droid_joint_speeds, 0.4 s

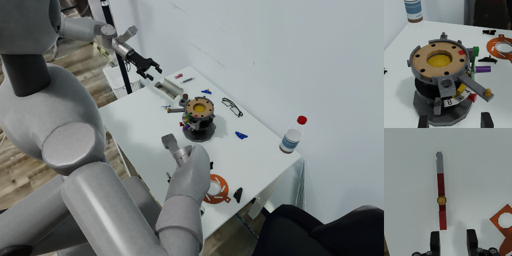R joints 95 88 -127 -131 28 37 39, 231 -228 73, 4 31 -95, 99 -17 -2, 25. L joints -83 79 108 -102 -70 -11 -43, 401 159 244, 28 -90 -33, -95 -30 0, 50. Camera 21 -565 878, 39 49 -78, 78 -63 0

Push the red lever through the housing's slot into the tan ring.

[-0.04, -0.07, -0.03, -0.02, 0.00, 0.08, -0.08, 0.65, 0.01, 0.05, 0.00, 0.03, -0.02, -0.05, -0.09, 0.29]
